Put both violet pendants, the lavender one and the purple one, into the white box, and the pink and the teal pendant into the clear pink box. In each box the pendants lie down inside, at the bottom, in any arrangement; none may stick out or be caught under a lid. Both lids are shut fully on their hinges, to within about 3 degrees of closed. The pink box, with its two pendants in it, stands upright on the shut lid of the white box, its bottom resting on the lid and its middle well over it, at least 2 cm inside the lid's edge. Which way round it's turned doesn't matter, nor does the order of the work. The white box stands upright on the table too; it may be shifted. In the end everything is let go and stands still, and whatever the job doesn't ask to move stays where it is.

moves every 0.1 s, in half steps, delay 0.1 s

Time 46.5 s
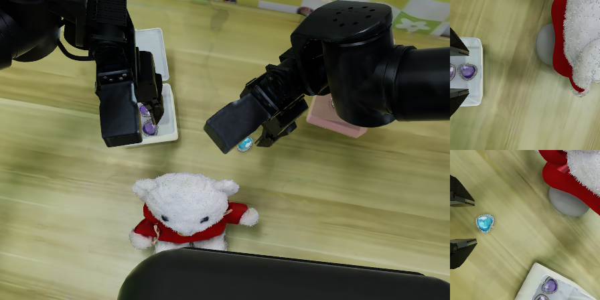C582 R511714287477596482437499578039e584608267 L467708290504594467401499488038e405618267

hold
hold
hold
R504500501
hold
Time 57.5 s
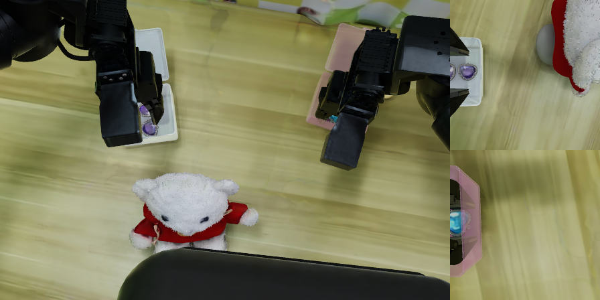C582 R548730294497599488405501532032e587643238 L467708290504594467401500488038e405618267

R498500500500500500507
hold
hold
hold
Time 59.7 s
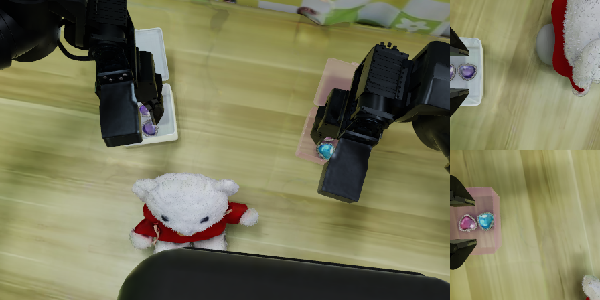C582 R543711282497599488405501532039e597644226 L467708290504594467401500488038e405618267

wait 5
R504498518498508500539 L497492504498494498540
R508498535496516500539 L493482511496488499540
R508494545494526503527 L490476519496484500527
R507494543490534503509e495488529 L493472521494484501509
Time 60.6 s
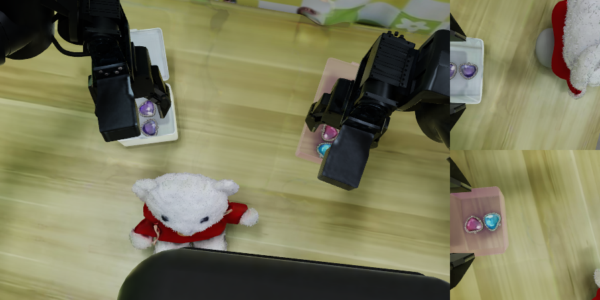C582 R545710287494599486409501542077e596644229 L466705291507593465402500481076e404617266

R507496537490536501500e499486526 L491468523494480499500
R510496535492532499500 L489466528494478499500
R507496527490532501500 L485470528494478501500
R503496526488534503500 L487476528494476501500
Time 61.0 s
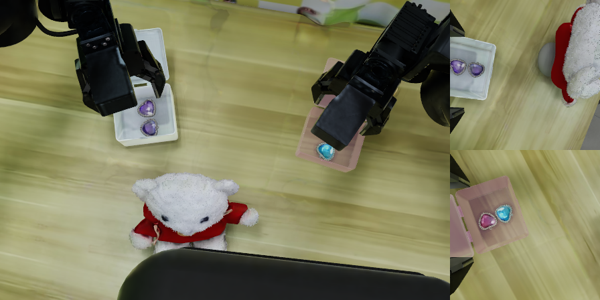C582 R547710293489597480423504564078e595642233 L464699296512591461406498466077e402615266

R501496524490536503500 L487482526492476501500
R501496522490536503500e501492512 L487486526492478499500
R500498518488534503500e506488513 L489488526494478499500
R511498521490532499500 L487492528494476501500
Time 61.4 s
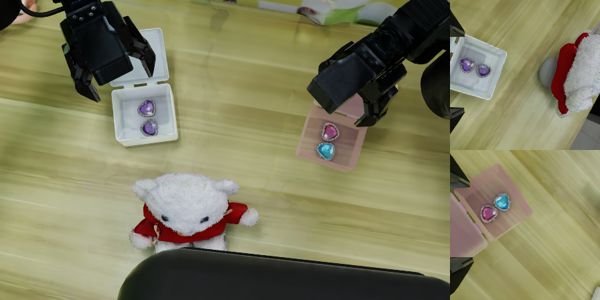C582 R547710298480595476442509581078e593642234 L461695301520589458413496451077e401614266

R505496522490534501500 L489494526492476501500
R500496518490534503500 L487496526492478499500
R500498516490534503500 L489500526494478499500
R499500512488536503500e501494508 L489502524492476501500
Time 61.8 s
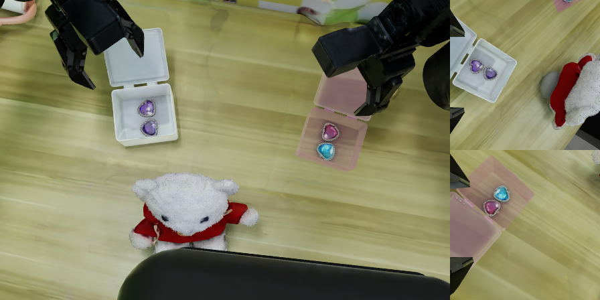C582 R548709302473593475464514592078e592642236 L459694306527587458422493437077e401614266

R497500510488536503500e503492510 L491504521492478499500
R508498515490532499500 L491506523492478499500
R504498514490532501500 L491510523492476501500
R498498514490534503500 L491512523492478501500
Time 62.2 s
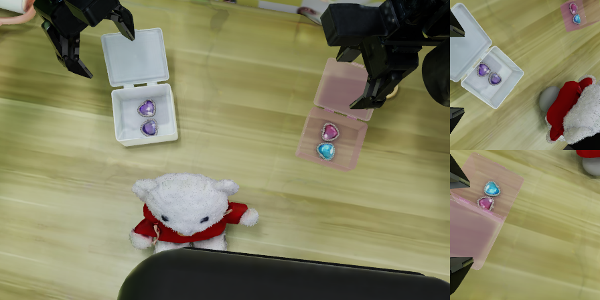C582 R549709304467591475486521597078e592641237 L457695310533584458433490427077e401615266

R497498510489534505500 L491514523492478499500e512520499
R497500508488534503500e497498506 L491518521492476499500e514522498
R499500510490536503500e499496506 L493524521492476499500
R501498512490534501500 L493526521492478499500
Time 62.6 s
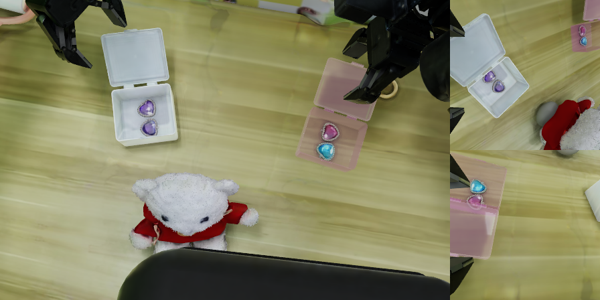C582 R549709307457588479514530595078e589642238 L454699316541582459448485416077e404618266

R501498512490534503500 L494534517492480499500
R495500511490532503500 L493540511494482499500
R497506508488534503500 L496546502494484499500
R497508508488534503500 L498548498494486501500
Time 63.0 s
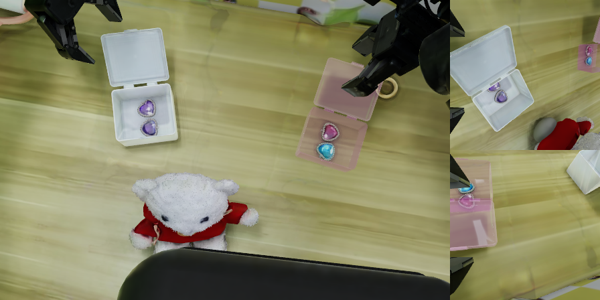C582 R549709309452586484536537586078e587643239 L452706319547579462459481411077e409622267

R496524502490530503500 L503544488498494500500
R494538497492526503500 L504536481
R490550483494514503500 L501524478
R489552477e493510489 L503512477
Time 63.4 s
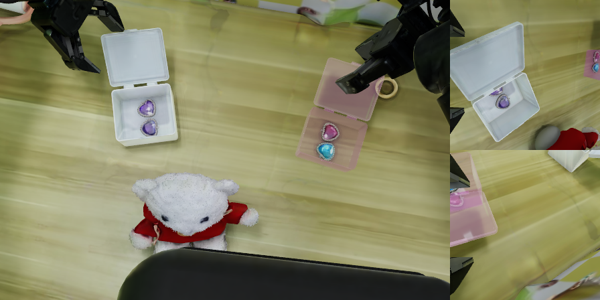C582 R549715310448585489550541577078e584644238 L453713316548579463462481410077e410625266

R488522471e508508483 L501498478
R492490469 L501488478
R490468471 L501480478
R490462469 L503474477
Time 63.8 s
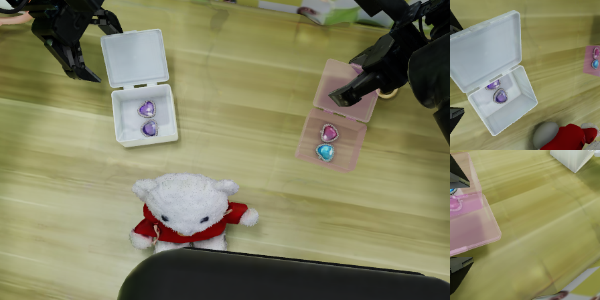C582 R547715304447584488550542576078e586646234 L453710313548579463462481410077e405623263

R490456465 L503472475
R487454459 L503470473
R484456452 L505470471
R484458448 L504470469e467490474
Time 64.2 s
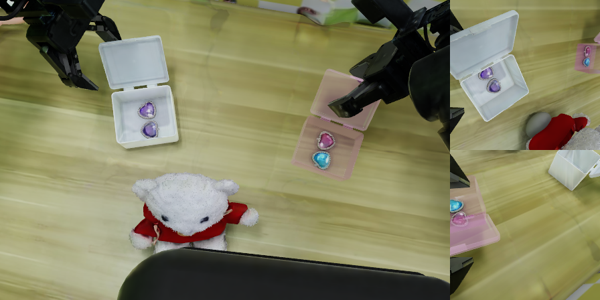C582 R545706298448584488550542576078e590647230 L454705308548579463462480410077e398619260

R481466440 L505476461e468492472
R480474436 L507484457
R477490430 L506490453
R477502428 L506492453
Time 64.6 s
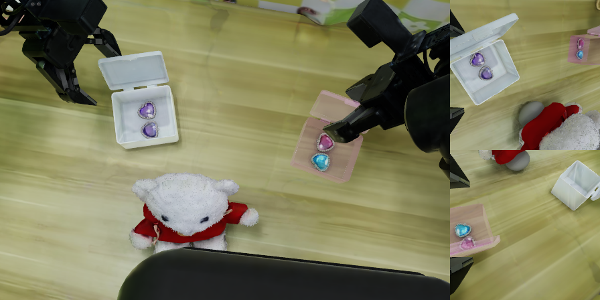C582 R541699286448584489550541576078e593648221 L455700300548579463462481410077e391616254

R477518428 L506496451
R480530432 L506500449
R483542442 L506506449
R484550450 L506512449
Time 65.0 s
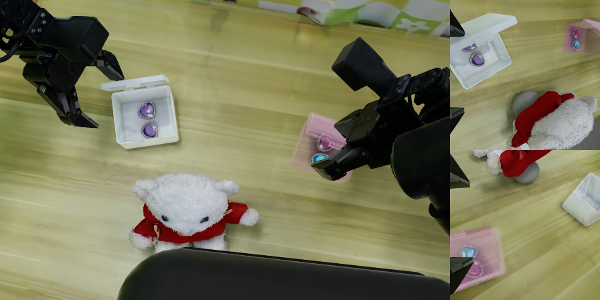C582 R537704273448585489550541577078e593651212 L456700291548579463462481410078e387614250

R487546463 L506518451
R493540475 L504522453
R496530486e477512477 L503528457
R497526490e477512481 L501532462
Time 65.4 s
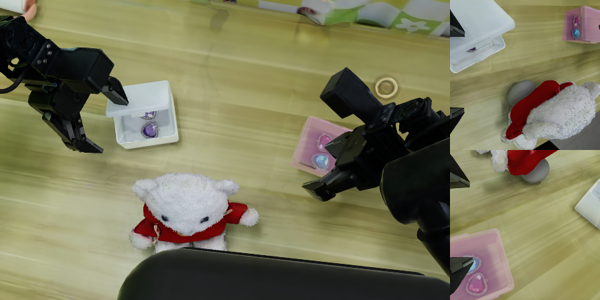C582 R536712269448585488550541577078e590653205 L457704283548579463462481410078e385614247

R495516493 L502532469
R500506496 L501530476
R508478499 L502528482
R516452500 L502526484
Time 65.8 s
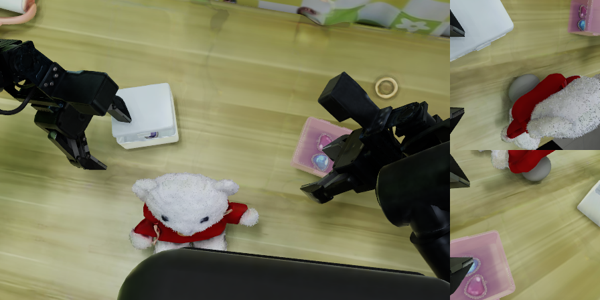C582 R536712267447584487550543576078e589654204 L458709278548579463462481410078e385615246

R525440523508504501500 L503520488
R529444541514508500500 L501516490
R529448541514508500500 L501512494e503514494
R530456549518510502500 L501510494e503512494
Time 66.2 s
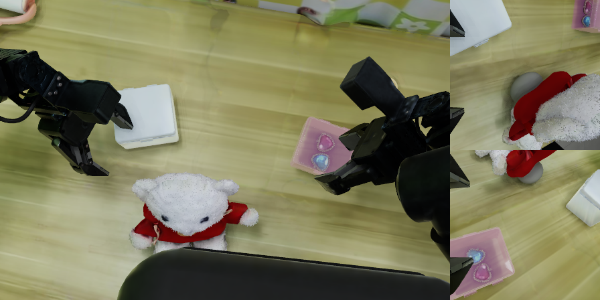C582 R541701273447584495552538577078e592652205 L458712277548579462461481410078e386617245

R533462556523512503500e487508490 L503506496
R531464555521514504500e480510488 L502506498
R514480529510508503500 L500506498
R516478534512508503500 L500504498
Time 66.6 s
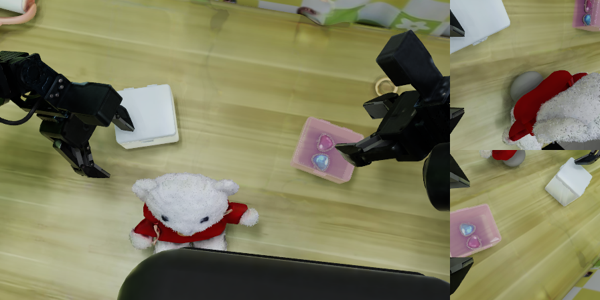C582 R546694283446583510557528577078e591653204 L458713276548579462461481410078e386618245

R524470549519512504500
R531464557521514504500 L498502498
R518478532512508503500
R516478532512508503500 L496494500
